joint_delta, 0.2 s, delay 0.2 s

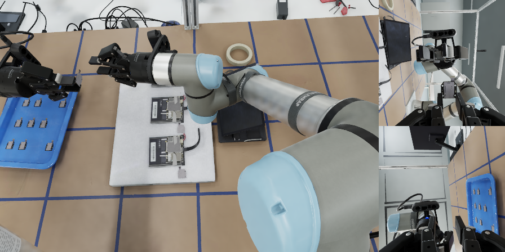R joints 112 -45 84 -204 -38 79, 603 243 276, 25 95 -17, -7 -16 -98, 34. L joints -59 -119 -83 -157 37 90, 531 287 299, -10 -100 0, -1 0 100, 24. Camera 188 -11 778, 42 4 -91, -2 -100 -5

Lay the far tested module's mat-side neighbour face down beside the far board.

R489527494325607607499 L500500500500500500476
